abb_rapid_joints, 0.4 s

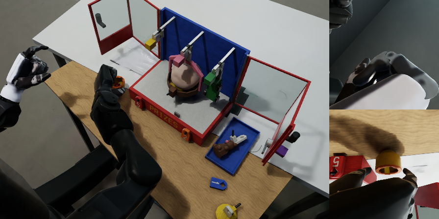R joints -62 4 69 27 -89 -5 21, 487 192 45, 64 -1 -77, 2 100 0, 66, tips -23 94 167, -25 178 179, -27 98 112, -47 103 114, -63 103 107. L joints 11 37 -13 -33 -5 -12 42, 318 253 247, 35 -75 55, 59 64 50, 65, tips 48 97 159, 49 182 162, 42 111 102, 62 113 95, 78 117 89. Camera 156 -340 821, 40 37 -84, 68 -74 0
T_ROB_R: MoveAbsJ [-61.7,4.0,68.6,26.5,-88.9,-5.0,20.9], vmax, fine, tool0;
T_ROB_R: g_MoveTo 65.6;
T_ROB_R: Set_thumb [-22.6,93.8,167.2];
T_ROB_R: Set_index [-25.1,177.7,179.0];
T_ROB_R: Set_middle [-27.0,97.7,112.0];
T_ROB_R: Set_ring [-46.5,102.7,113.6];
T_ROB_R: Set_little [-63.5,102.8,107.3];
T_ROB_L: MoveAbsJ [10.8,36.5,-13.3,-33.0,-5.3,-12.0,41.5], vmax, fine, tool0;
T_ROB_L: g_MoveTo 65.2;
T_ROB_L: Set_thumb [47.9,96.6,159.4];
T_ROB_L: Set_index [48.9,181.7,161.9];
T_ROB_L: Set_middle [41.9,110.8,102.4];
T_ROB_L: Set_ring [61.7,113.0,95.2];
T_ROB_L: Set_little [77.5,117.3,89.1];

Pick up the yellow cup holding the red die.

T_ROB_R: MoveAbsJ [-61.9,4.6,70.7,29.5,-87.9,-2.8,18.2], vmax, fine, tool0;
T_ROB_R: g_MoveTo 70.8;
T_ROB_R: Set_thumb [-22.6,94.6,167.1];
T_ROB_R: Set_index [-25.1,177.3,179.1];
T_ROB_R: Set_little [-63.4,102.8,107.1];
T_ROB_L: g_MoveTo 71.1;
T_ROB_L: Set_thumb [48.0,97.4,159.4];
T_ROB_L: Set_index [48.9,181.5,161.9];
